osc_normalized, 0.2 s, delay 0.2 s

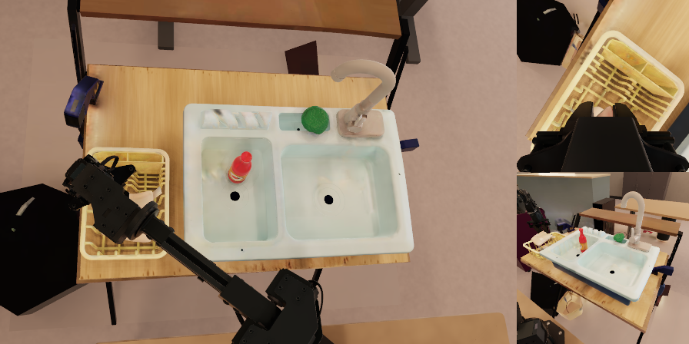R 320 319 97, 17 -2 -98, 52 -85 11, 19. Camera 158 244 775, 25 -22 -94, -10 -97 20

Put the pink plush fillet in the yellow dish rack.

[-0.001, 0.002, -0.001, 0.000, 0.000, 0.000, 0.49]
